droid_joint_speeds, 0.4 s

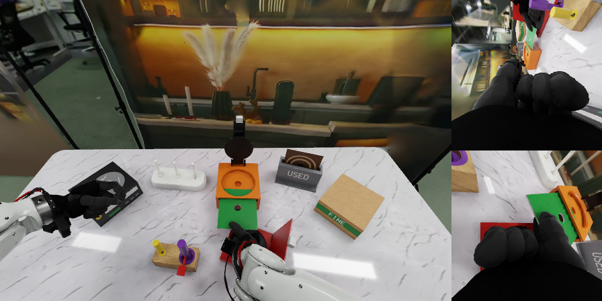R joints -80 -58 28 -110 85 -6 -70, 383 -47 65, 98 21 -1, 1 0 100, 0, tips 12 -140 184, 11 -162 186, 10 -130 121, 20 -128 110, 29 -125 98. L joints 109 -27 -90 -93 -43 -7 -33, 392 262 227, -14 -98 16, 70 -21 -68, 0, tips -23 155 175, -29 170 178, -16 137 116, -2 136 108, 9 134 100. Camera 74 -30 702, 71 1 -71, -1 -100 -2

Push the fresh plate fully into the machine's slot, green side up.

[0.07, -0.06, 0.08, 0.11, 0.06, 0.10, 0.04, 1.00, 0.000, 0.000, 0.000, 0.000, 0.000, 0.000, 0.000, 0.000, 0.000, 0.000, 0.000, 0.000, 0.000, 0.000, 0.000, 0.00, 0.00, 0.00, 0.00, 0.00, 0.00, 0.00, 1.00, 0.000, 0.000, 0.000, 0.000, 0.000, 0.000, 0.000, 0.000, 0.000, 0.000, 0.000, 0.000, 0.000, 0.000, 0.000]
